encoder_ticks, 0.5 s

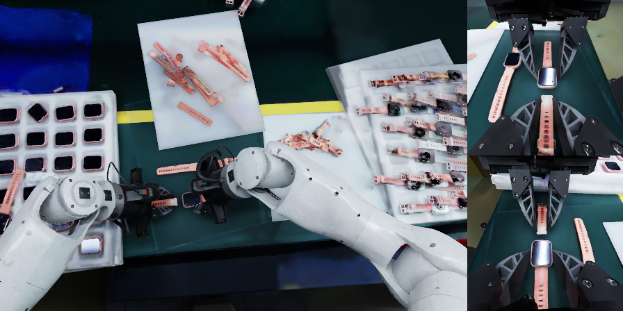R joints -65 -58 29 -94 -4 27 50, 293 32 13, -6 57 -82, 99 12 0, 36. L joints 96 -52 -68 -99 12 14 -60, 287 97 11, 8 -64 -76, -99 -12 0, 18. Camera 143 4 851, 29 -7 -95, -5 -100 6
1313,1392,2376,984,2006,2356,2622,36,3143,1453,1274,917,2185,2207,1370,18

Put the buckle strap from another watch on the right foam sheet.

1314,1393,2376,982,2005,2358,2622,50,3146,1458,1269,917,2181,2204,1368,0
